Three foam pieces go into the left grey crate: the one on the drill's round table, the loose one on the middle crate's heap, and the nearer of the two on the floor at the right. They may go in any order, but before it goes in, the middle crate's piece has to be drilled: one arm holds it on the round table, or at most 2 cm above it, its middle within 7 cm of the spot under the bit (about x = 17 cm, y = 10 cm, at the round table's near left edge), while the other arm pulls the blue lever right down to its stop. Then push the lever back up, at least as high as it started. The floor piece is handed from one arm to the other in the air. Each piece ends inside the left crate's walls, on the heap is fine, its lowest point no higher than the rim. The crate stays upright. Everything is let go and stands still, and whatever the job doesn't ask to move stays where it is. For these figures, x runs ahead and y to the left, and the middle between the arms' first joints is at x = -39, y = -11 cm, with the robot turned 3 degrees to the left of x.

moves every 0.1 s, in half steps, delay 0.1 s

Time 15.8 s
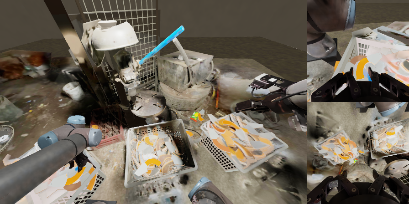C543 R596585323503587550400500507087 L379671290481583448405497530054

L502464505500500500534
L503476503500500500525
L501486503500500500510
L501492503
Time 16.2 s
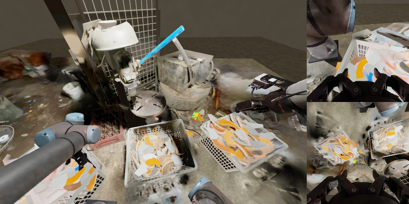C543 R596585323503587550400500507087 L379667290481583448405497530088

L501496503
hold
hold
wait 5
R500504504497492497500
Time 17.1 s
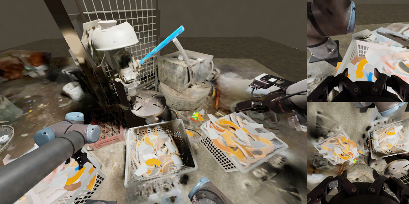C543 R596585323503587550400500507087 L379666290481583448405497530088

R498516514487474490500
R498534530474446480500
R494550545463420469500
R488564558457402464500
R484568563455398463500
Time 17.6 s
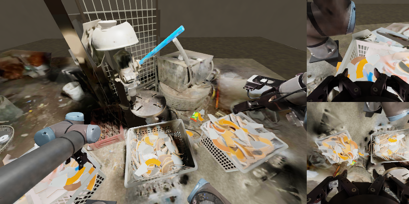C543 R595588326501591542401506488087 L379666290481583448405497530088

R485558556462412471500
R487542540474438480500
R492526525483462488500
R495514513492480494500
